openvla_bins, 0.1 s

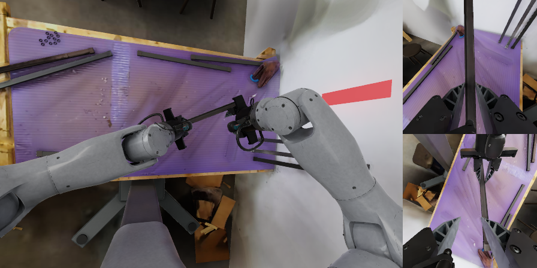R 90 -36 638, -41 4 91, -35 -93 -12, 39. L -60 -39 730, 35 -29 89, 36 92 16, 20. Camera 967, 28 2 -96

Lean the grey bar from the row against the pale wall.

128 128 128 128 128 128 121 138 136 119 127 129 129 0
